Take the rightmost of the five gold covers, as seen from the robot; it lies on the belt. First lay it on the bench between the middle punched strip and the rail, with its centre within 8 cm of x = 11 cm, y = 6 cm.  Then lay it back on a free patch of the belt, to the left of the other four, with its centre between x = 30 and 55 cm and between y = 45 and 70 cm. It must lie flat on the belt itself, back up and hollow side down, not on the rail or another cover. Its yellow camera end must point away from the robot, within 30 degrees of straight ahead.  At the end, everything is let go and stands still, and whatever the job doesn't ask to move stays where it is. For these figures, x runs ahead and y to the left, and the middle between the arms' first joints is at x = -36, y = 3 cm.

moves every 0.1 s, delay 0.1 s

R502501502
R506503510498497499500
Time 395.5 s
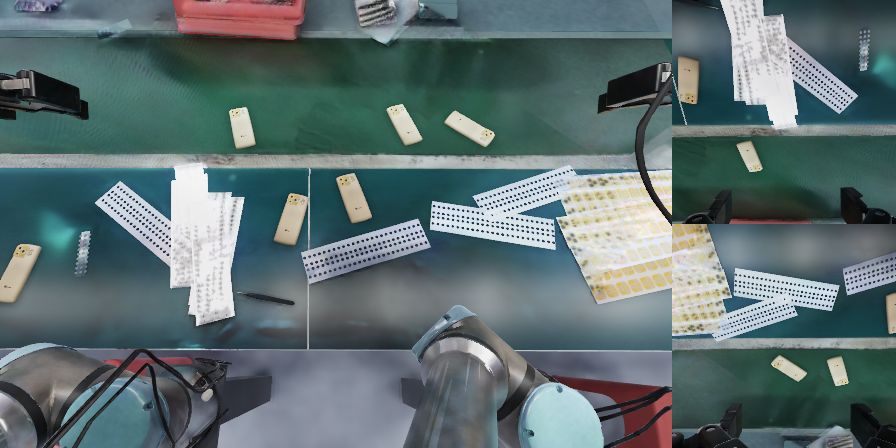C567 R594585326502588548400501502087 L409589328500589546400500499087

R512507521496494499500
R519514536494490498500
R525522552491486497500
R530534569489481496500
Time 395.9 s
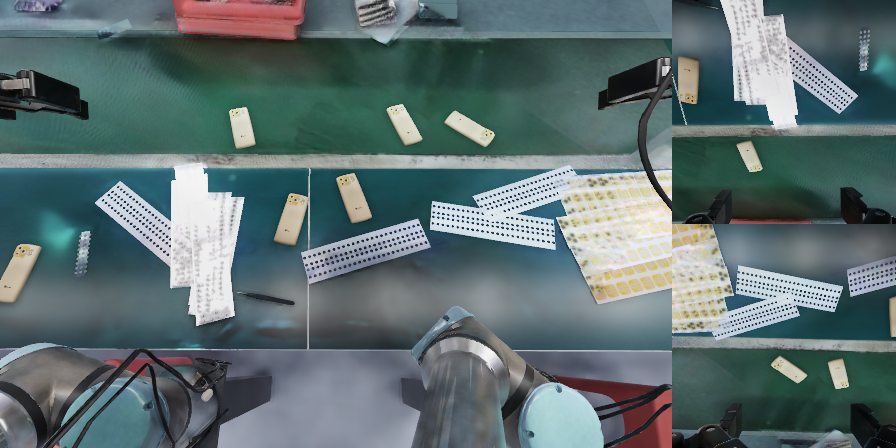C567 R596587331501589545400502498087 L409589328500589546400500499087

R531548584487478495500
R528565598485474495500
R522583609484472494500
R514569586488478495500
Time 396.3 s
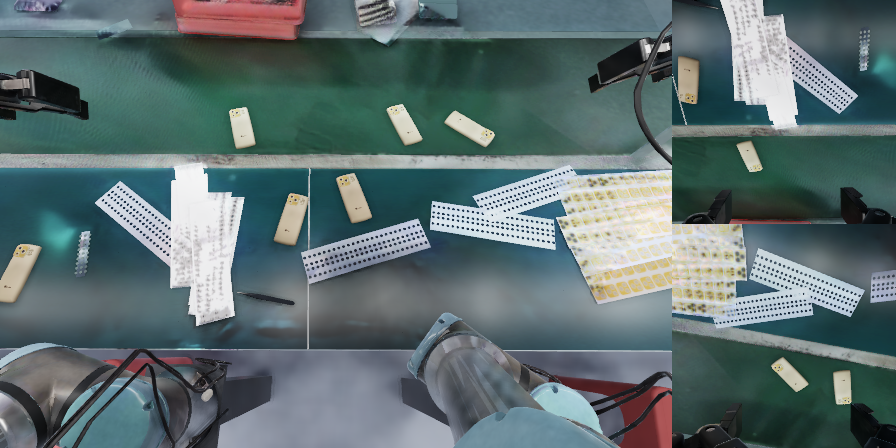C567 R603597349497593536402504480087 L409589328500589546400500499087

R507583590487476495500
R498598593487475494500
R496581574490480495500
R488598579489478495500
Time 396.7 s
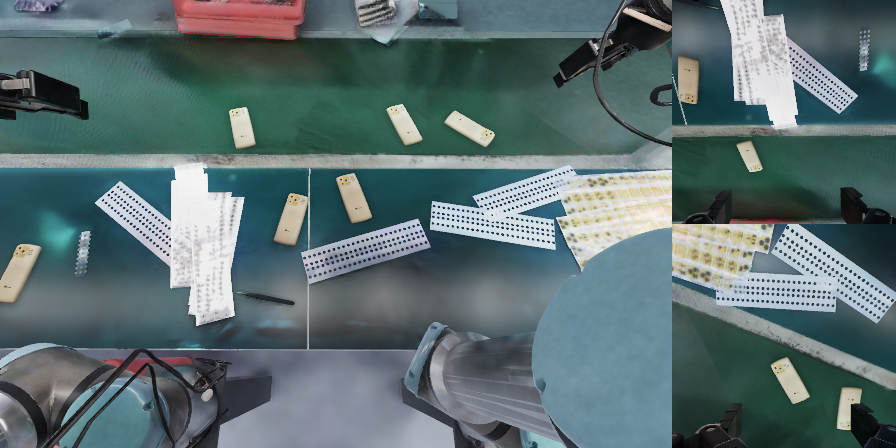C567 R606620374495597523409505458087 L409589328500589546400500499087

R480612578488476495500
R482592561490481496500
R475605561489479495500
R469611557489479495500
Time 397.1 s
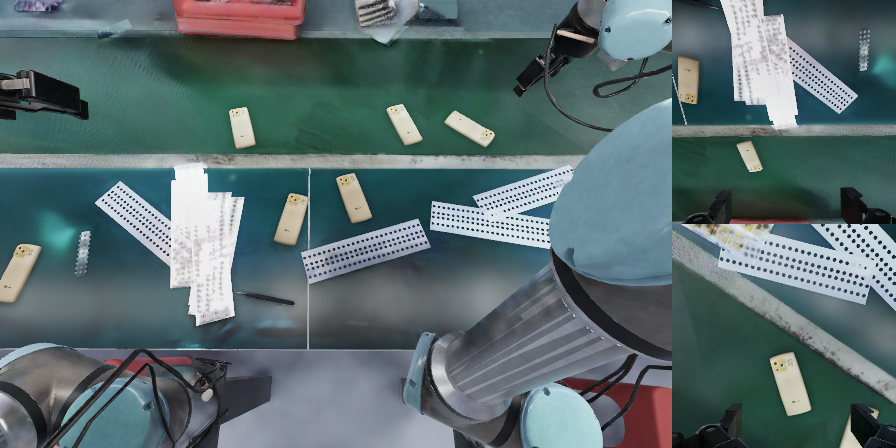C567 R603640389496599514417504444087 L409589328500589546400500499087

R474589544492483496500
R471594540492483496500
R470590534493484496500
R471584529493485497500
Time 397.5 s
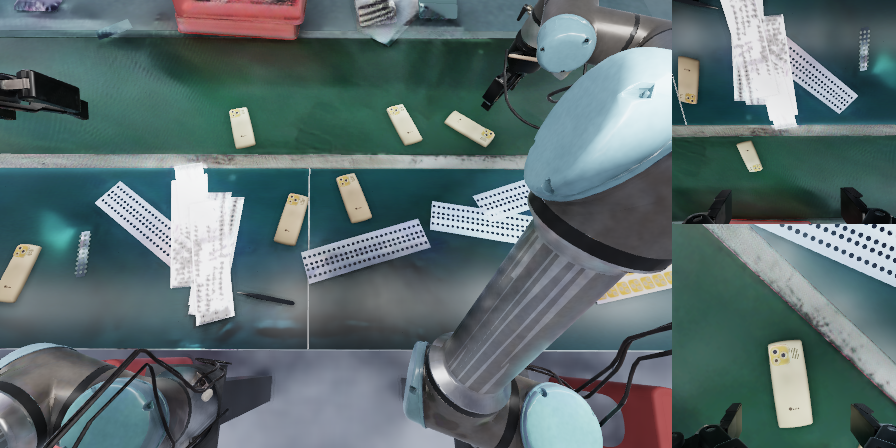C567 R596666402498600505428502431087 L409589328500589546400500499087

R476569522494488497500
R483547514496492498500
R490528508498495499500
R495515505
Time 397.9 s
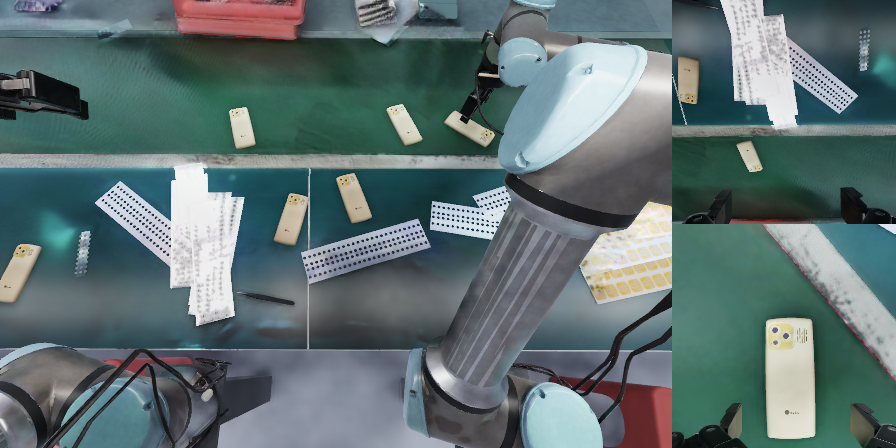C567 R590682407500600500435500424087 L409589328500589546400500499087

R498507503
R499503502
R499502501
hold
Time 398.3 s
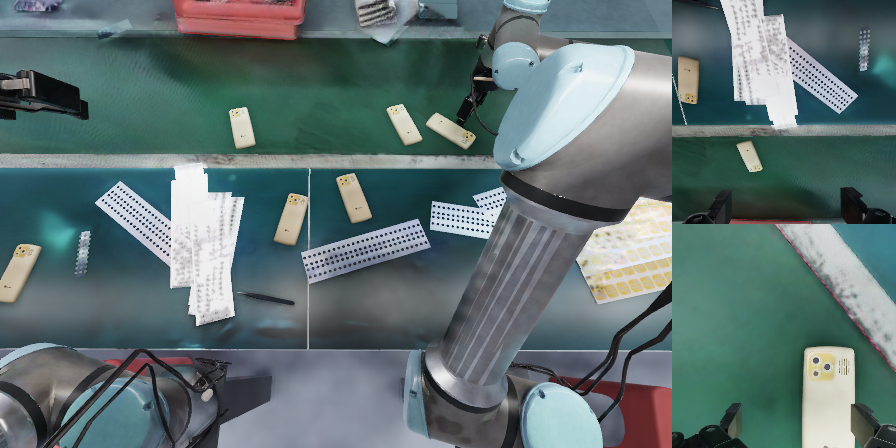C567 R590683407500600500436500423087 L409589328500589546400500499087

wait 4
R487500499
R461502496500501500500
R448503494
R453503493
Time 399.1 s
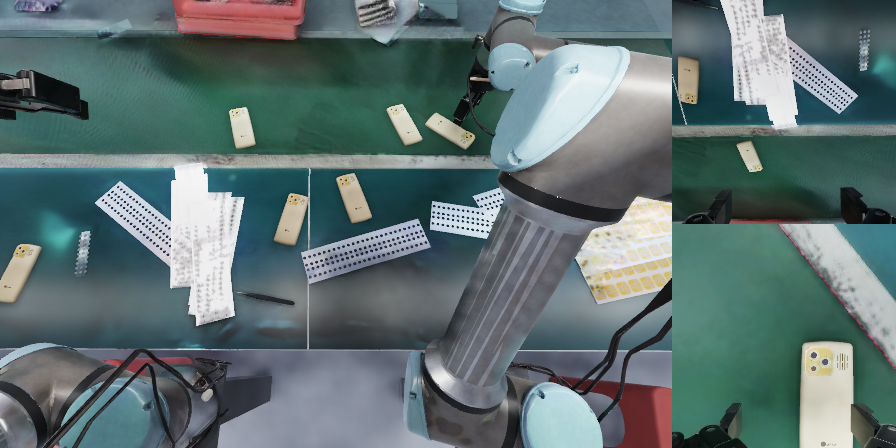C567 R585684407500600500436500423087 L409589328500589546400500499087

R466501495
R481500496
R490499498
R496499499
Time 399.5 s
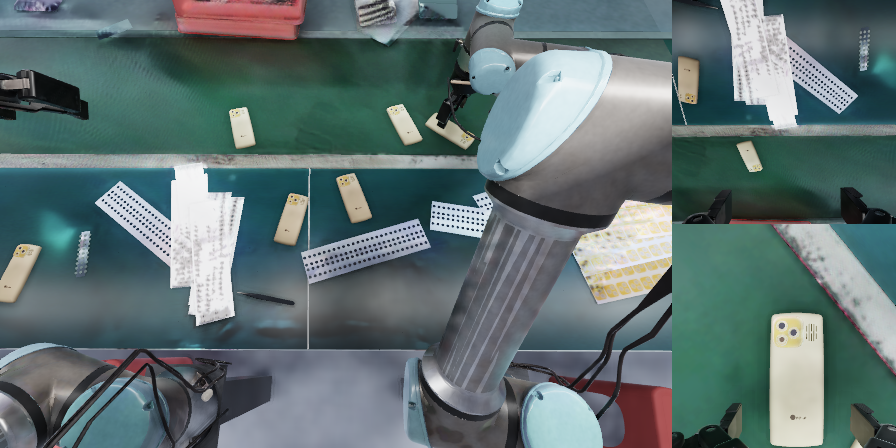C567 R577685406500600500435500424087 L409589328500589546400500499087

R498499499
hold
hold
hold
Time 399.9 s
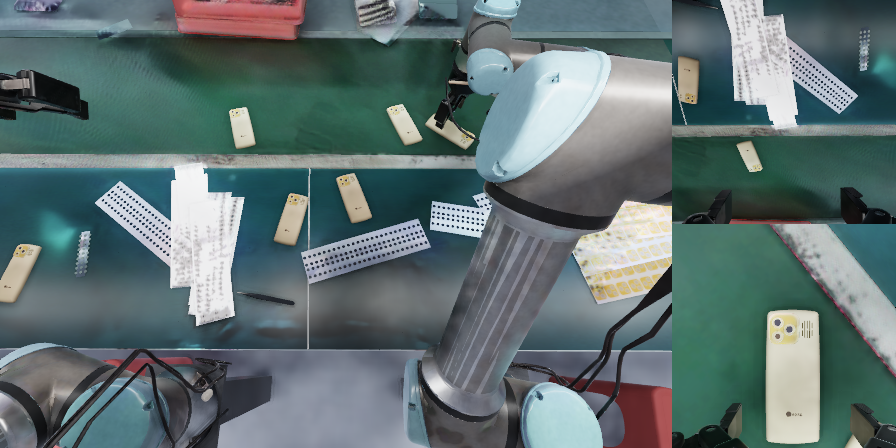C567 R576684406500600500435500424087 L409589328500589546400500499087

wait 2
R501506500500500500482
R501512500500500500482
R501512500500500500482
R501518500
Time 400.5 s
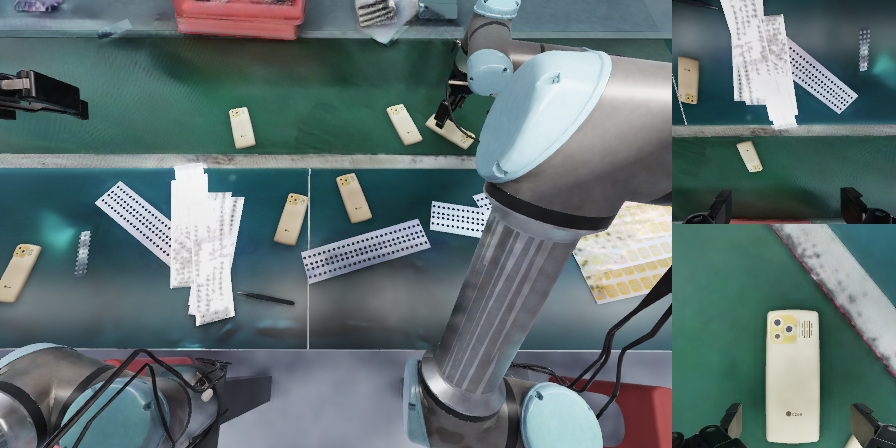C567 R576685406500600501435500424084 L409589328500589546400500499087

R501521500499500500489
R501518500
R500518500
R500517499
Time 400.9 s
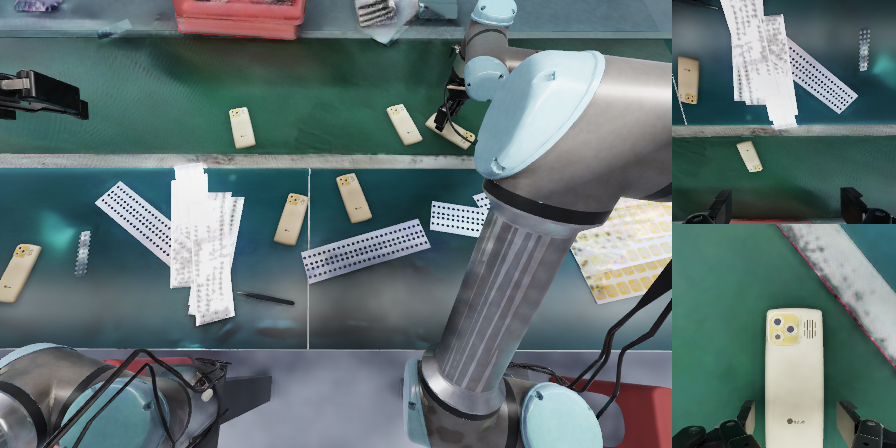C567 R576689406500600500435500424069 L409589328500589546400500499087

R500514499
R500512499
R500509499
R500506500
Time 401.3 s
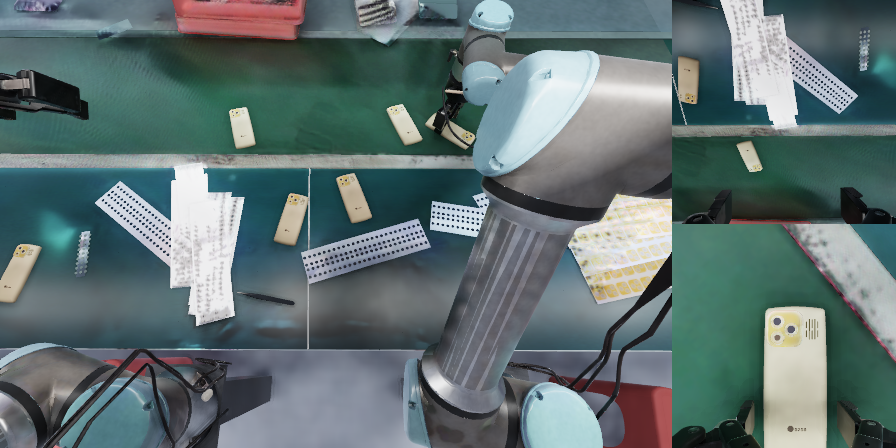C567 R576691406500600500435500424070 L409589328500589546400500499087

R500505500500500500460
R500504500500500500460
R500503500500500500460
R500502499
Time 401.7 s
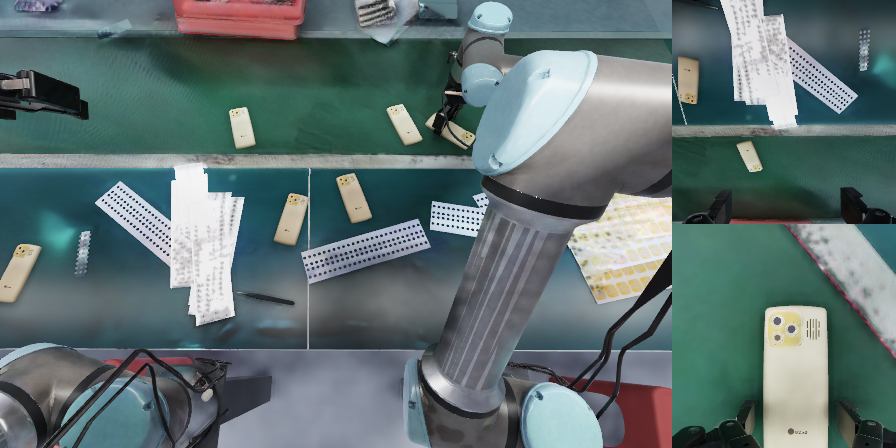C567 R576693406500600500435500424066 L409589328500589546400500499087

R500501499500500500460
R500500499500500500460
R500500499500500500460
R500500499499500500460
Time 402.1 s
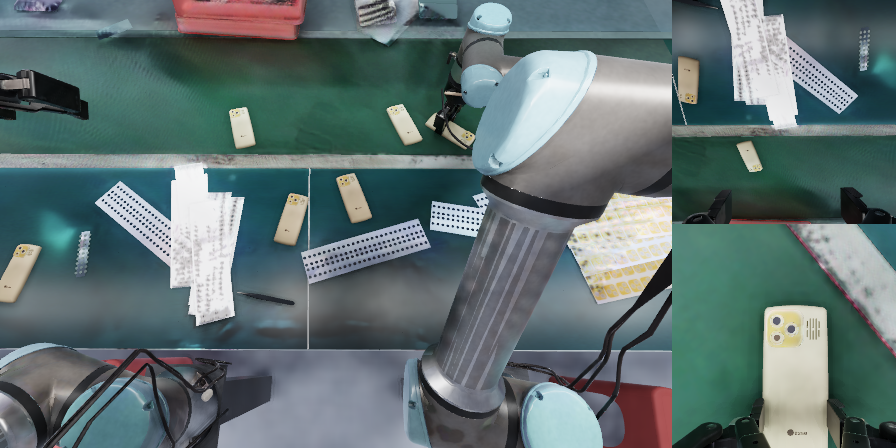C567 R576693406500600500435500424053 L409589328500589546400500499087

hold
hold
hold
hold
R500493499
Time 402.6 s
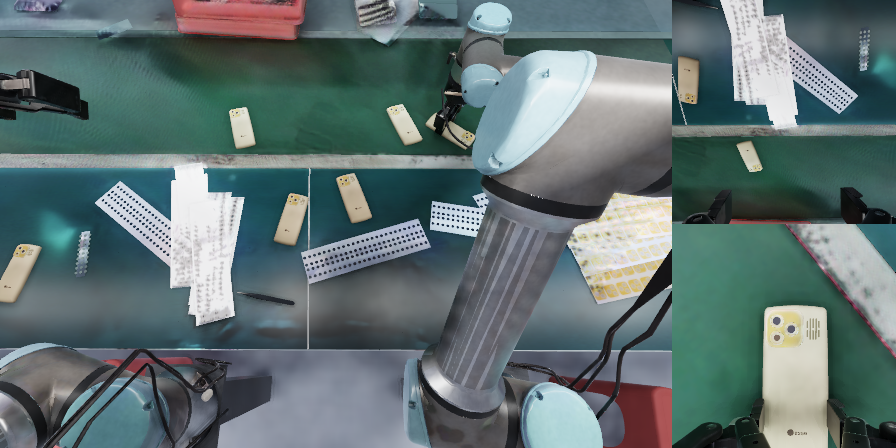C567 R576693406500600500435500424053 L409589328500589546400500499087

R500485499
R500468500
R500451501
R500447502
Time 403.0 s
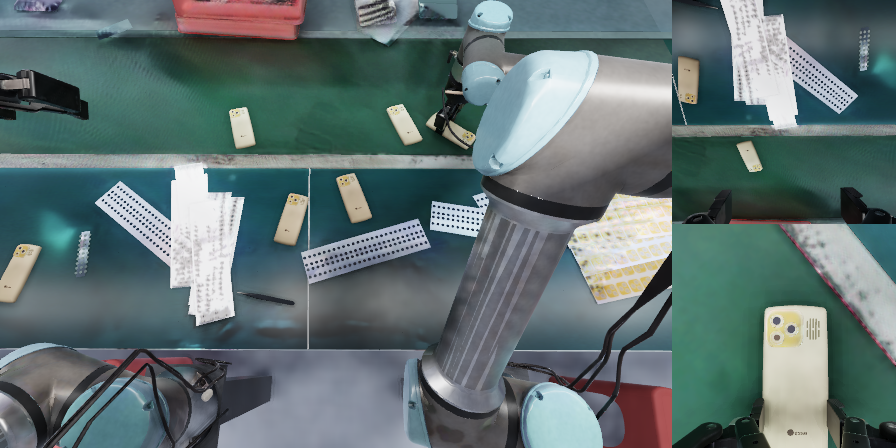C567 R576689405500600499435499424053 L409589328500589546400500499087

R500450501
R500463501
R500474501
R500484501
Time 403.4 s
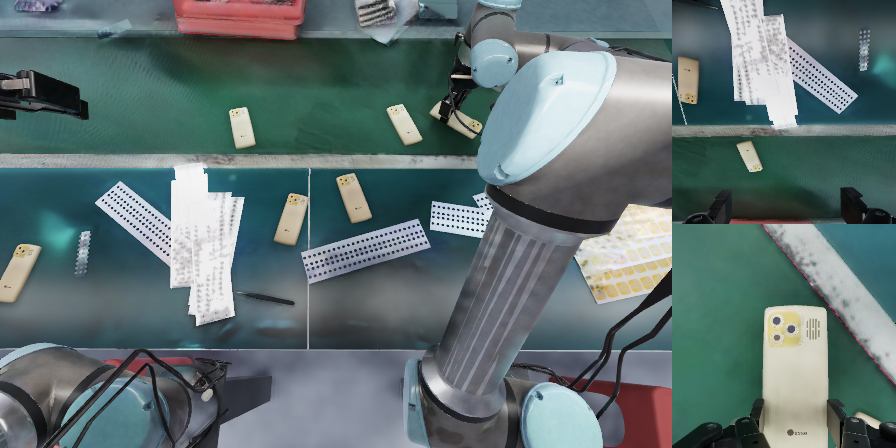C567 R576679406500600499435499424053 L409589328500589546400500499087

R500490501
R500493501
R500494501
R500495501
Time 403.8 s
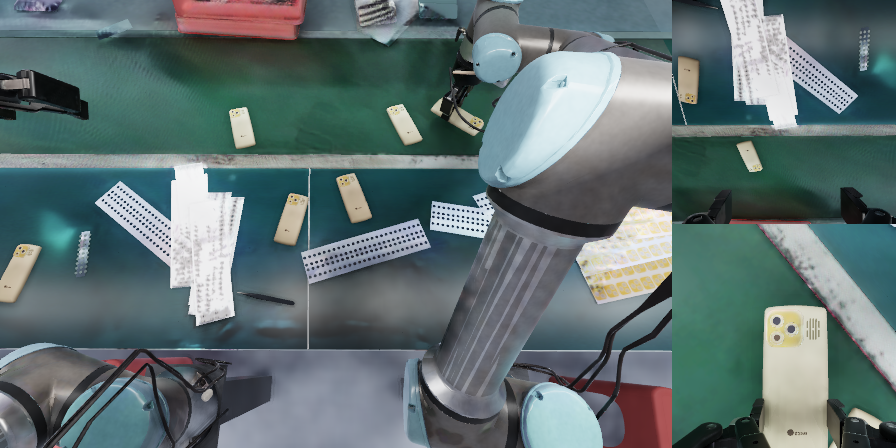C567 R576678406500600499435499424053 L409589328500589546400500499087

R500497501
hold
hold
hold
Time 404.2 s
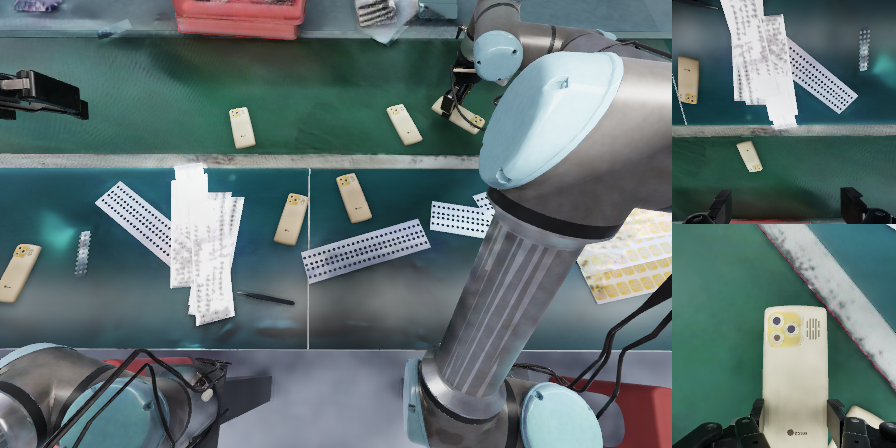C567 R576676406500600500435500424053 L409589328500589546400500499087

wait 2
R498501499
R493501497500496500490
R484502494500491500490
R474502490500484500490
R463503485500477500490
R453503480500470500490
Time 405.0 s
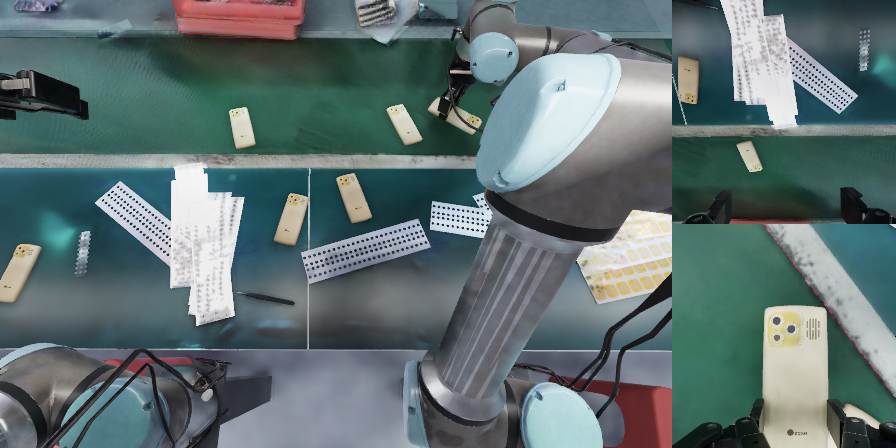C567 R572677405500600500442500419053 L409589328500589546400500499087

R443504474500464500490
R435504468500458500490
R428505462500453500490
R424506457500449500490
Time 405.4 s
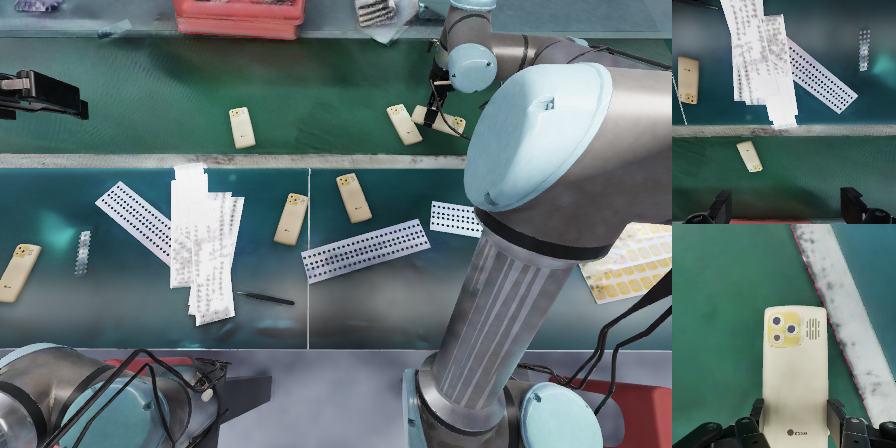C567 R558678399500600500469500405053 L409589328500589546400500499087

R420506451500446500490
R419507445500443500490
R418507440500440500490
R419507435500438500490
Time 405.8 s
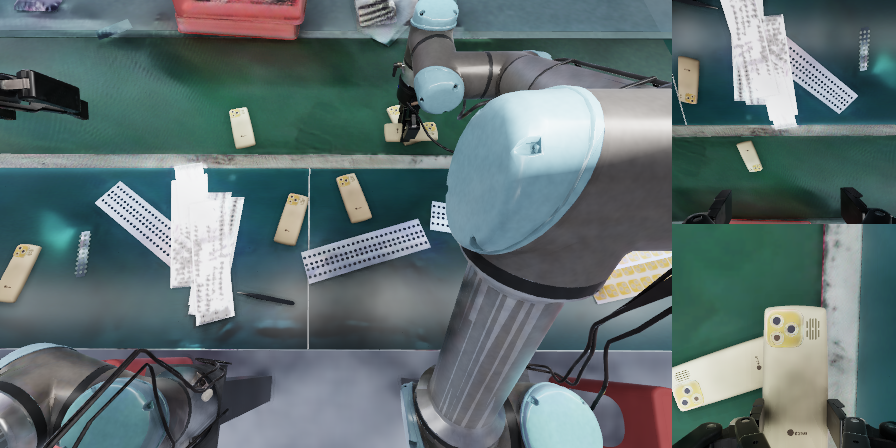C567 R539679387500600500514500401053 L409589328500589546400500499087

R421508431500437500490
R425508428500437500490
R429508426500438500490
R435508424499439500490
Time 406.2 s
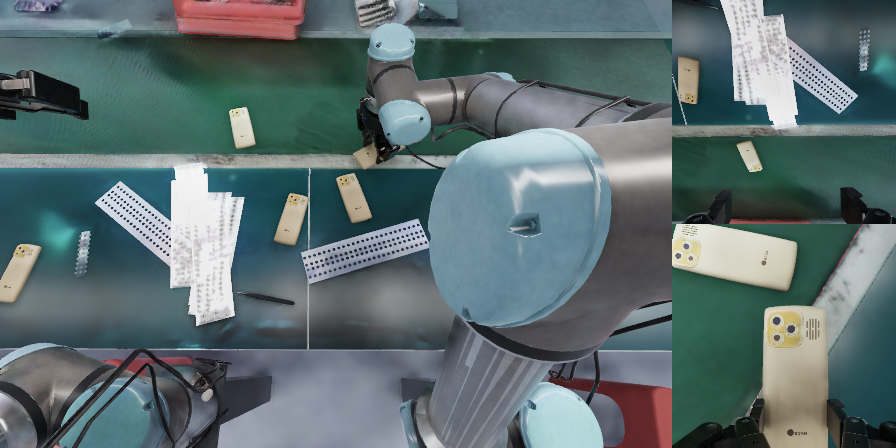C567 R520681371500600500562500422053 L409589328500589546400500499087

R440508424499441500490
R446508426499443500490
R452508429500446500490
R459507433500450500490
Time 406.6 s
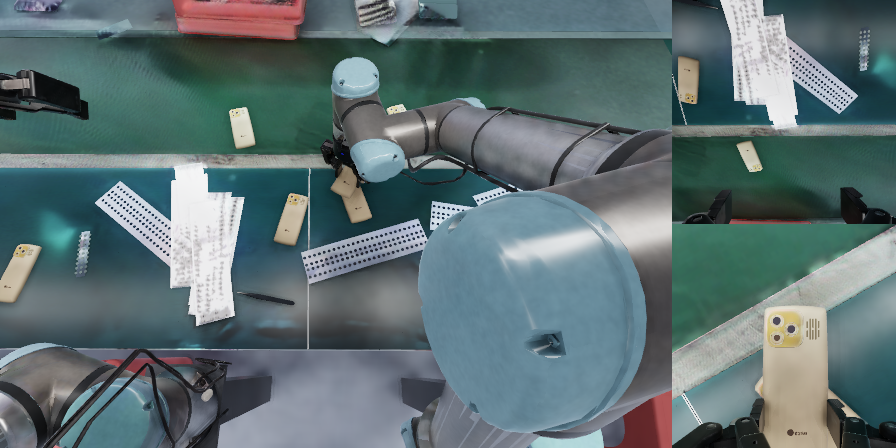C567 R507682355500600500589500455053 L409589328500589546400500499087

R465507438500455500490
R471506445500461500490
R477505453500467500490
R483504462500473500490
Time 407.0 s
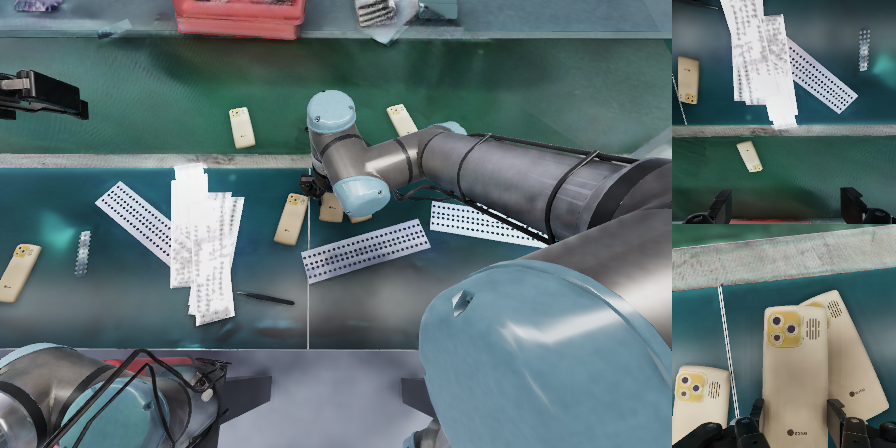C567 R497684341500600500600500492053 L409589328500589546400500499087

R488503472500481500490
R493502482500487500490
R496502489500493500490
R498501494500496500490
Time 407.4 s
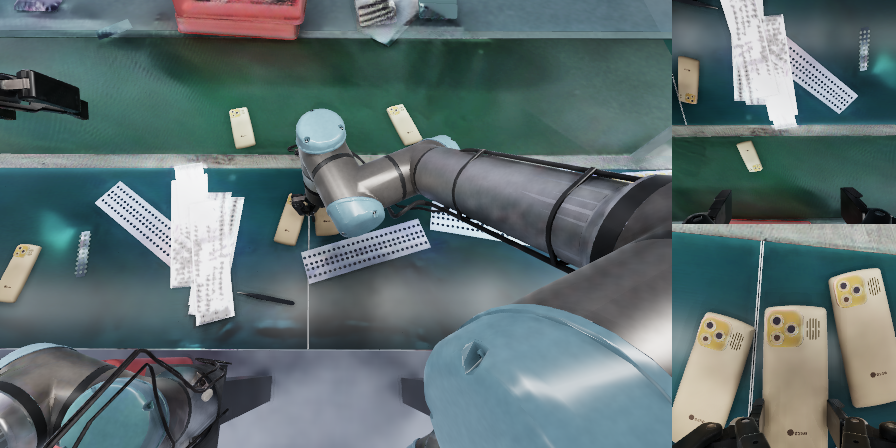C567 R494684333500600500599500511053 L409589328500589546400500499087

R499501496
R500501498
hold
hold
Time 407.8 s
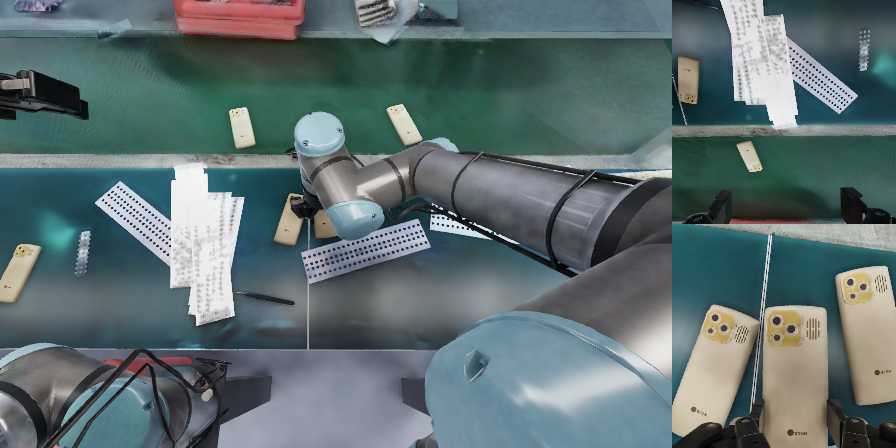C567 R494685332500600500599500512053 L409589328500589546400500499087

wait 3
R500502502
R501504503
R501506505500501500490
R501508505
R501508506
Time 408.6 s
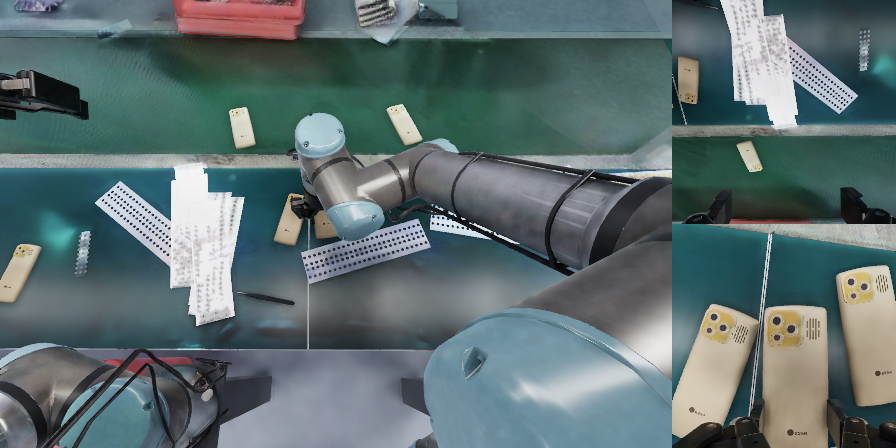C567 R494685333500600500599500512053 L409589328500589546400500499087

R501507505
R500507504
R500507503
R500507502
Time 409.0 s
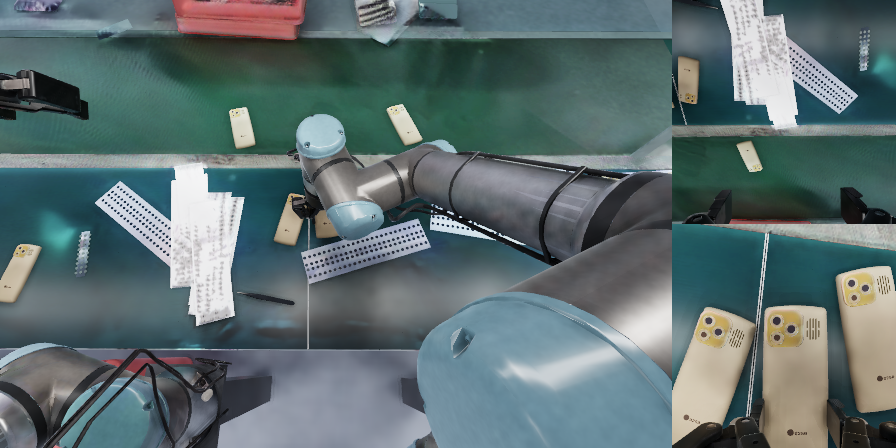C567 R494687333500600500599500512053 L409589328500589546400500499087

R500506502
R500506501
R500506501
R500506500
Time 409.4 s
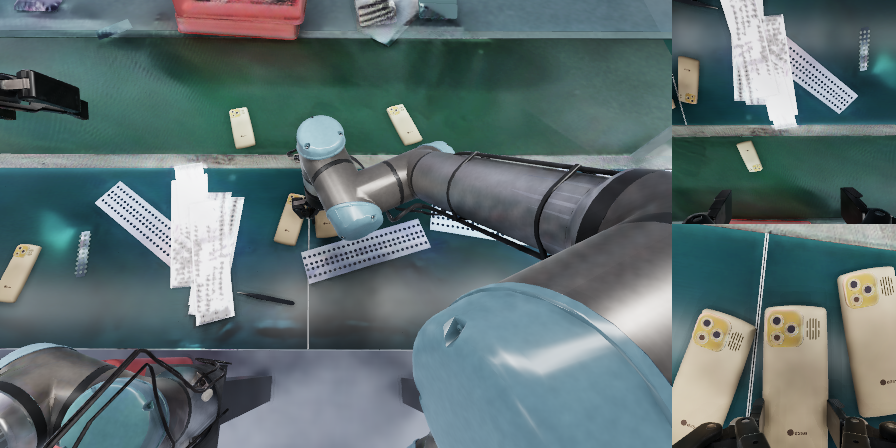C567 R494688334500600501599500512053 L409589328500589546400500499087

R501506500
R501506500
R501505500
R501505500
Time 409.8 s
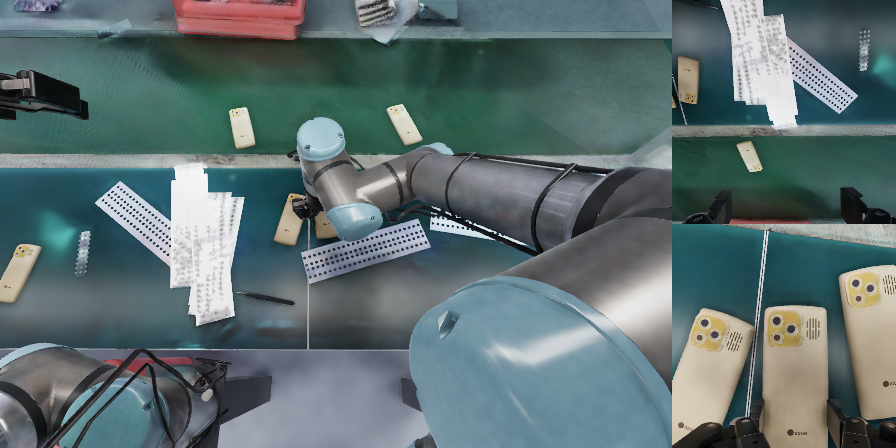C567 R494689334500600501599500512053 L409589328500589546400500499087

R500505500
R500506500
R500506500
R500506500
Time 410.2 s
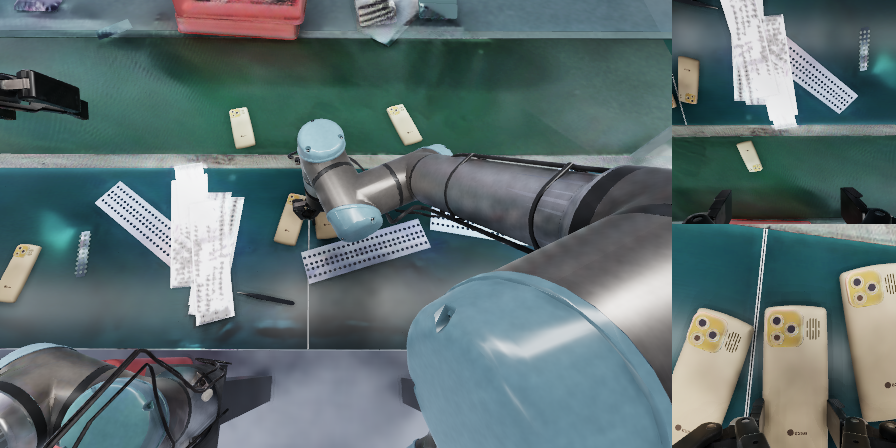C567 R494690334500600501599500512053 L409589328500589546400500499087

R500504500
R500503500
R500502500
hold
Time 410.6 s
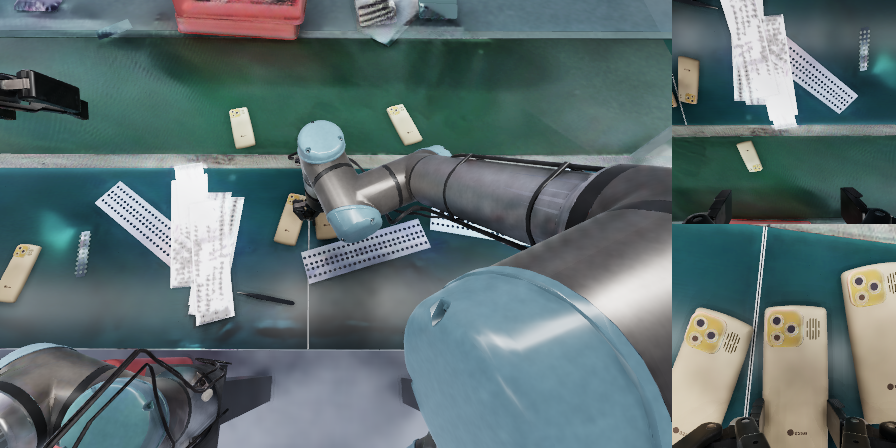C567 R494691334500600500599500512053 L409589328500589546400500499087

hold
hold
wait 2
R500500500500501500514
R500499500500501500514
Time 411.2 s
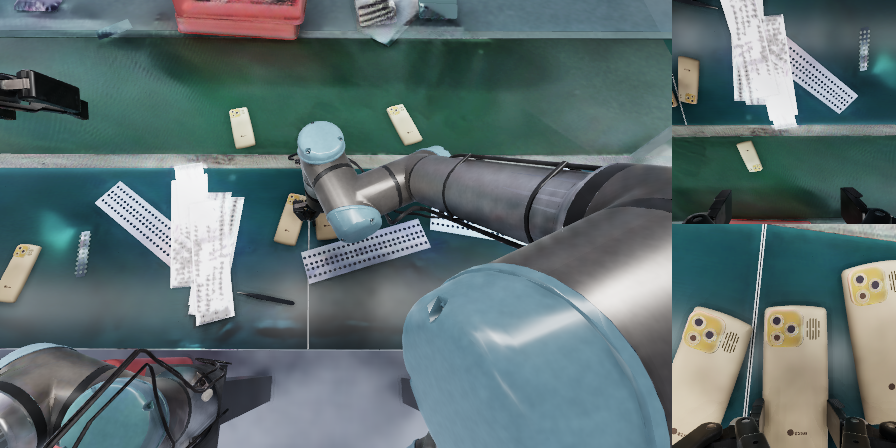C567 R494692334500600500599500512053 L409589328500589546400500499087

R500499500500501500514
R500498500500500500514
R500488500500500500514
R500478500
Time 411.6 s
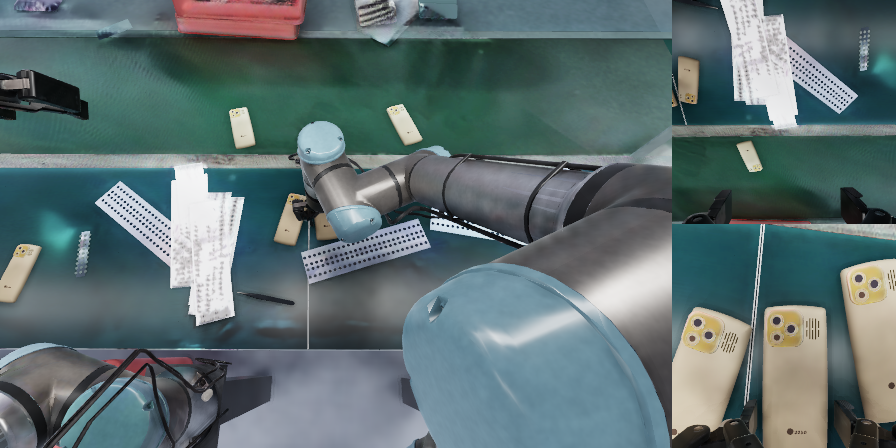C567 R494691334500600500599500511067 L409589328500589546400500499087

R507462499
R513450498
R527441496
R539435494
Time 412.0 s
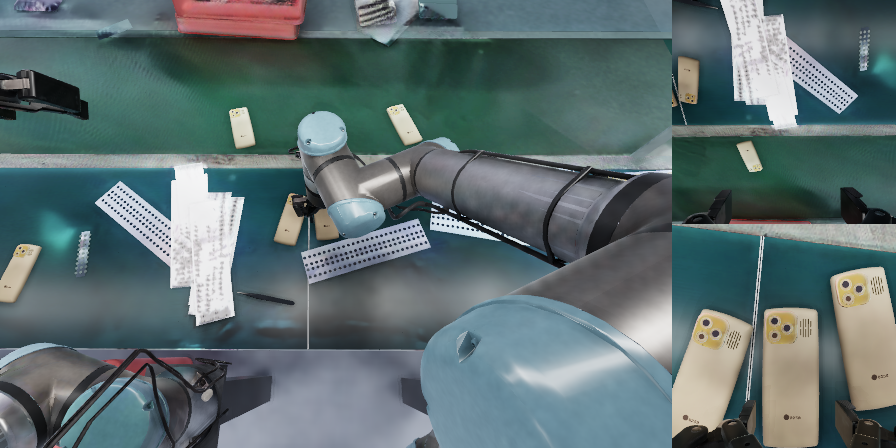C567 R496682333500600500599500511067 L409589328500589546400500499087

R551435492
R559436489
R564439487
R566442487
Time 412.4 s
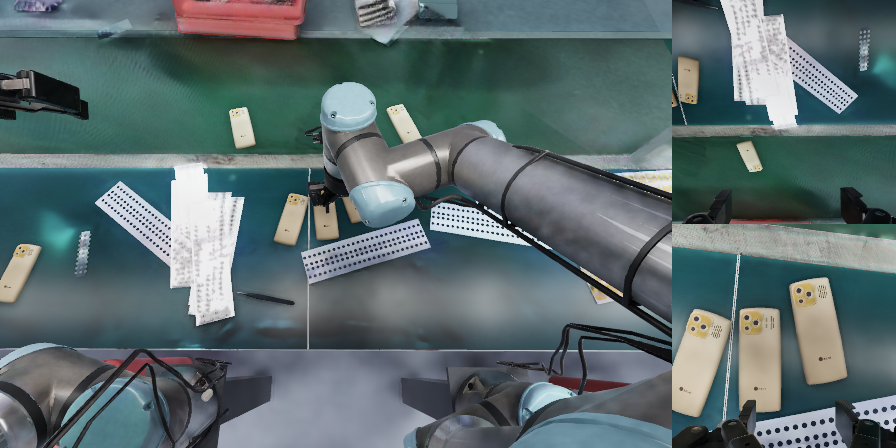C567 R508667332500600500599500511067 L409589328500589546400500499087

R569444486
R570445486
R571447486
R571448486
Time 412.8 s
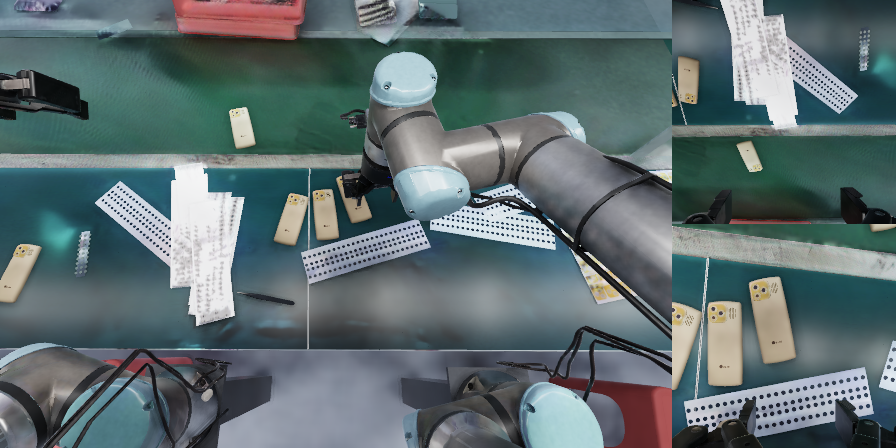C567 R525653329500600500599500511067 L409589328500589546400500499087

R573449485
R574449485
R557461488
R551465490
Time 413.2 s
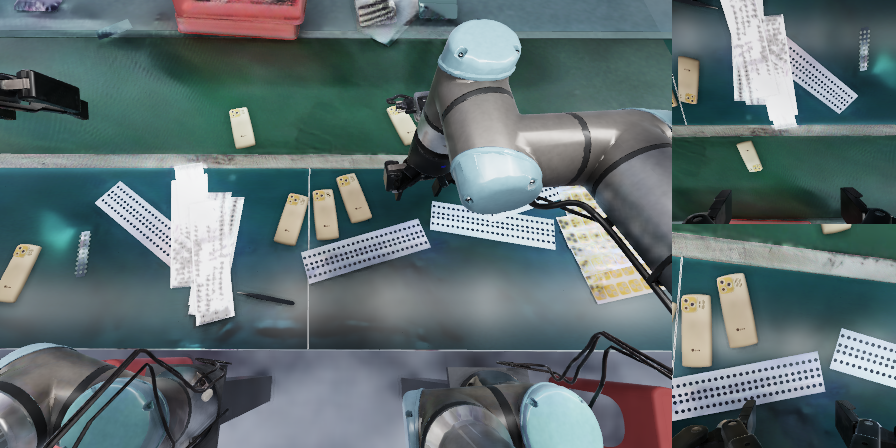C567 R540642326500600500599500511067 L409589328500589546400500499087

R546469491
R539473492
R533477494
R523484495
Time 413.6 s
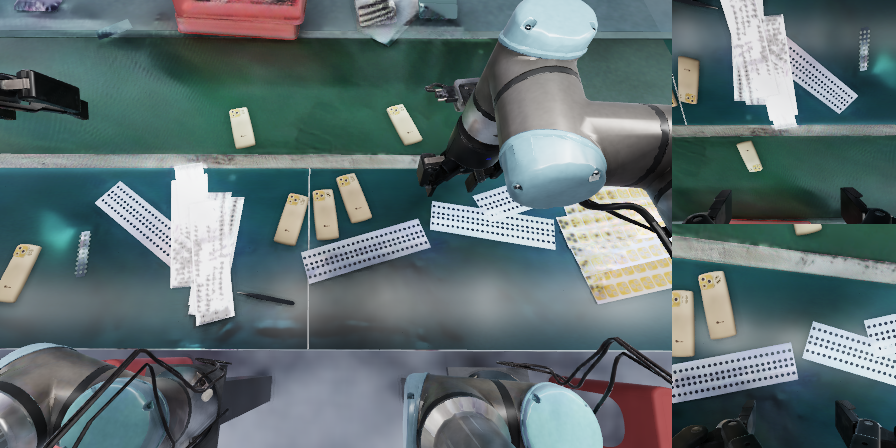C567 R552634324500600500599500511067 L409589328500589546400500499087

R514490497
R508494498
R504497499
R502498500
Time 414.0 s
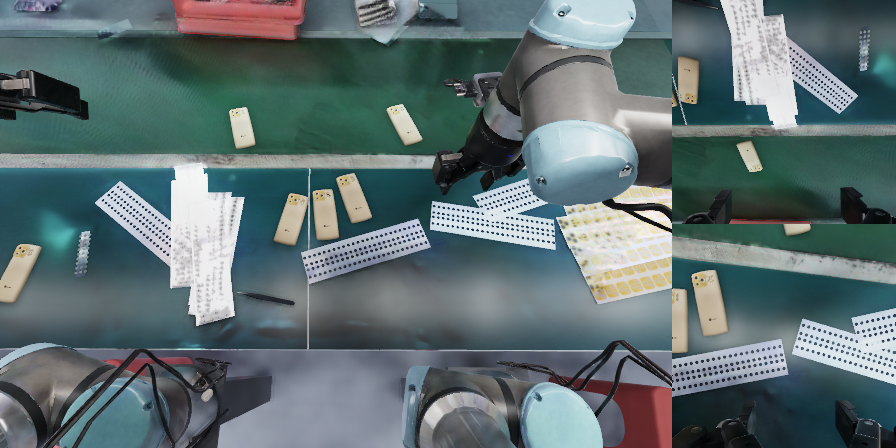C567 R556632323500600500599500511067 L409589328500589546400500499087

hold
hold
hold
hold
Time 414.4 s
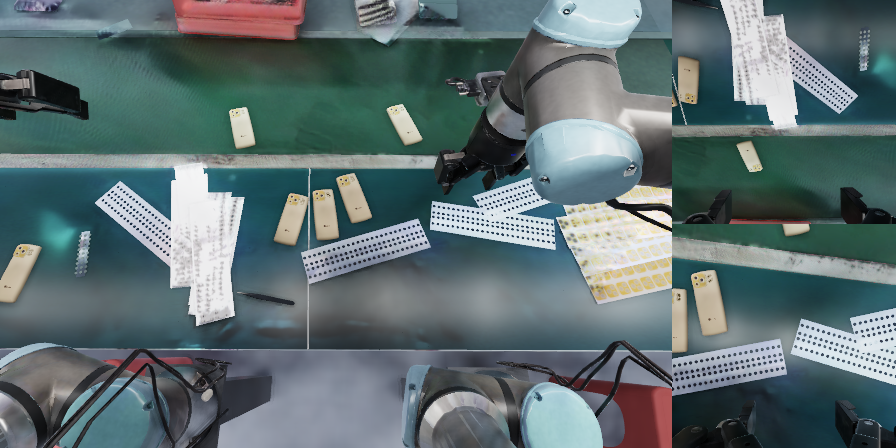C567 R556631323500600500599500511067 L409589328500589546400500499087

hold
L506505505499500499500
L523519518497500498500
L549540536493500496500
L582569552488499494500
L573562545489499494500
L598585547485499494500
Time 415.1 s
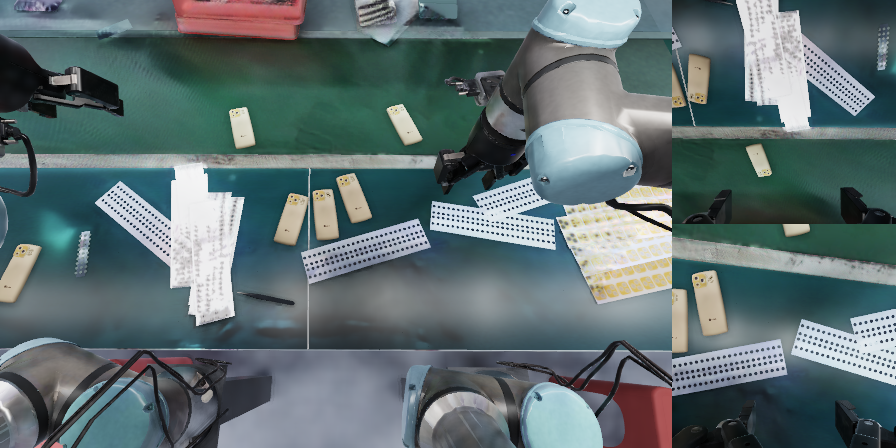C567 R556631323500600500599500511067 L418597335502591542400503499087

L575566533488499496500
L600592531485499496500
L578573520488499497500
L602601514485498498500
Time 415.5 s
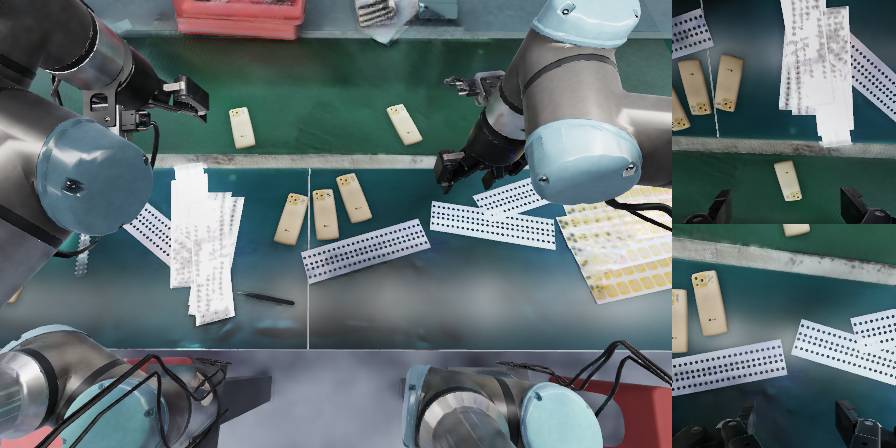C567 R556631323500600500599500511067 L439615345506595531400507498087

L579579507488498499500
L599605496485497500500
L575582493488497500500
L589604481485497502500
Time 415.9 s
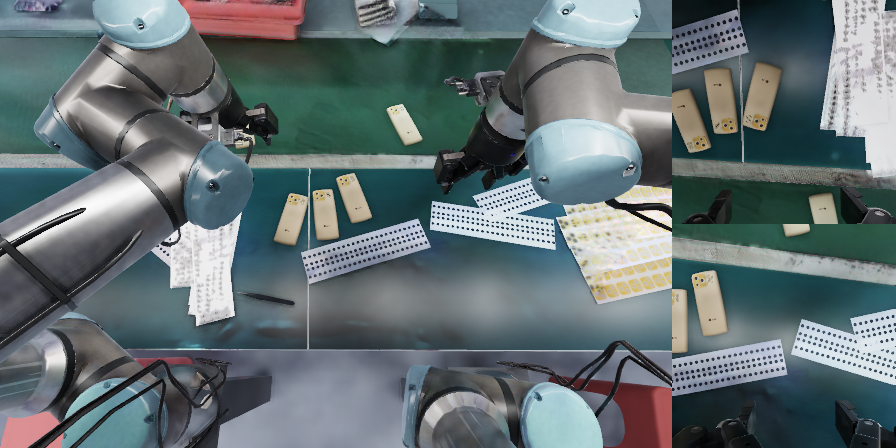C567 R556631323500600500599500511067 L461637348507598520400508495087

L566581482489497502500
L574597470487497503500
L573603460487496505500
L557583465490497504500
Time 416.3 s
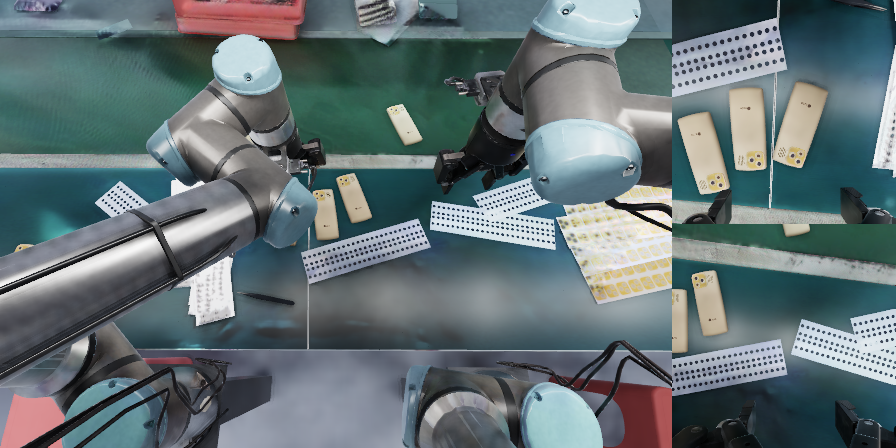C567 R556631323500600500599500511067 L482661342504600509400505492087

L551579463491497504500
L537561469493498504500
L524543477495499503500
L515527485497499502500
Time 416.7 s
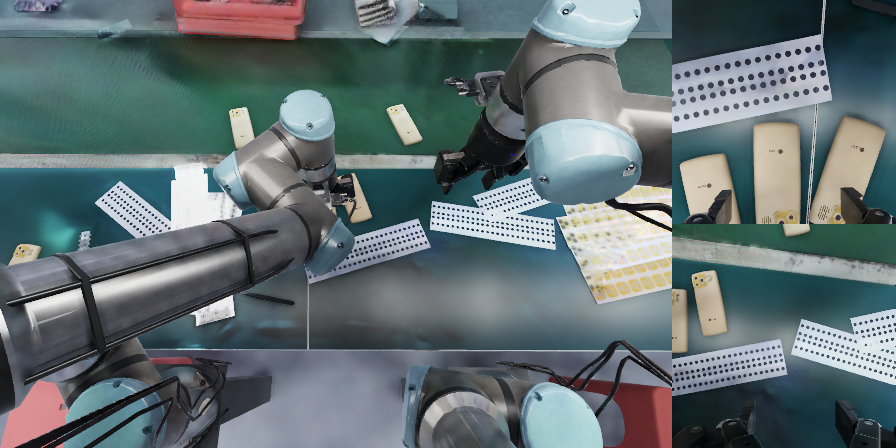C567 R556631323500600500599500511067 L493678335501600502401501489087

L507515492
L503508496
L501504498
L501502499
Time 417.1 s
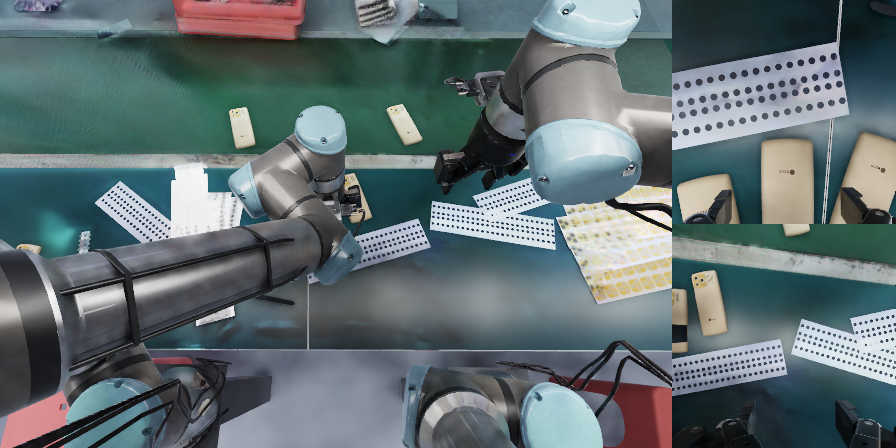C567 R556631323500600500599500511067 L495683332500600500401500489087

hold
hold
hold
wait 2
L498505501500500500482
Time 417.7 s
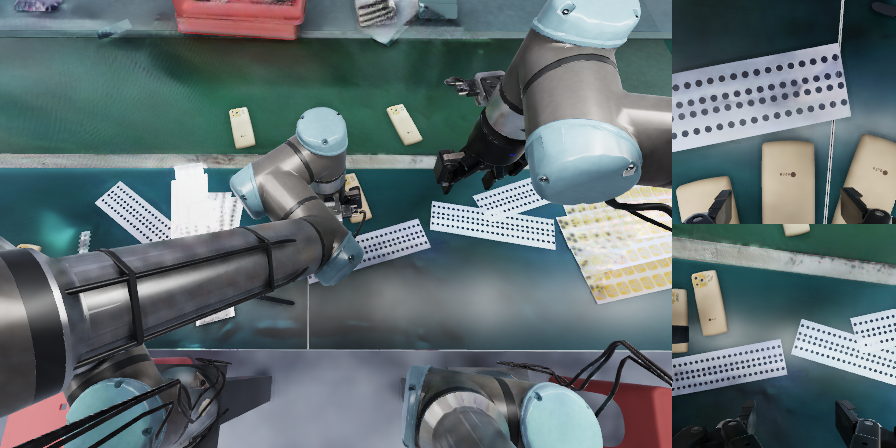C567 R556631323500600500599500511067 L495683332500600500401500489087

L497511502500501500482
L496515503500501500482
L496520502
L497522501500501500489
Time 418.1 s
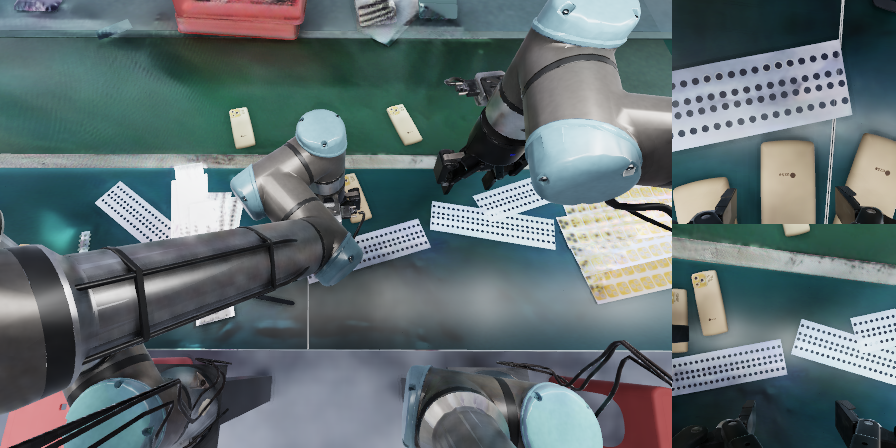C567 R556631323500600500599500511067 L495685332500600500401500489075

L498518501
L498517500
L498515500
L499512500
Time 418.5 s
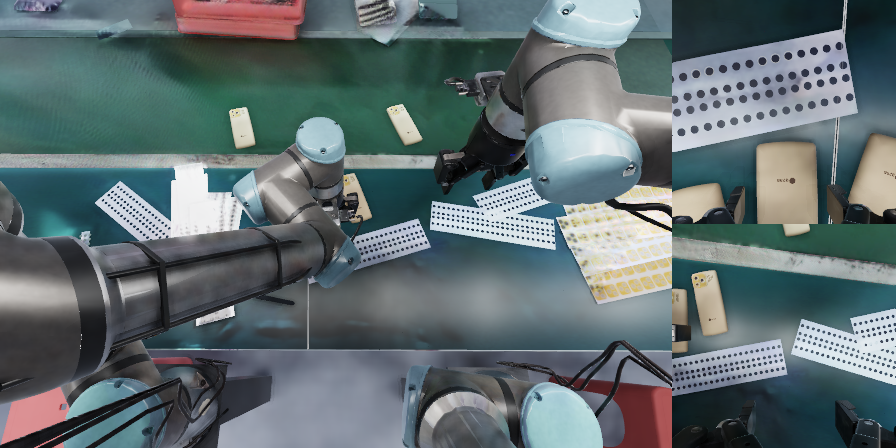C567 R556631323500600500599500511067 L495690332500600500401500490069

L499510500
L499506500
L499504500
L499502500500500500460
